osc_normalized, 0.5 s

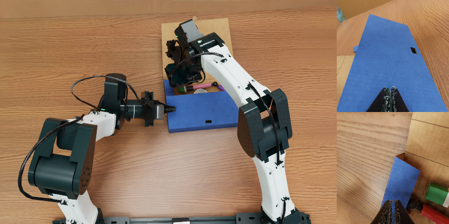R 431 16 74, 2 43 -90, 35 -85 -39, 0. L 334 23 97, 7 -97 -25, -93 3 -36, 0. Camera 20 33 895, 36 0 -93, -3 -100 -1

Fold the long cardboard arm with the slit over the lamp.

[0.001, -0.004, 0.004, -0.002, 0.005, -0.001, 1.00, 0.063, 0.041, -0.200, 0.108, 0.030, 0.003, 0.99]
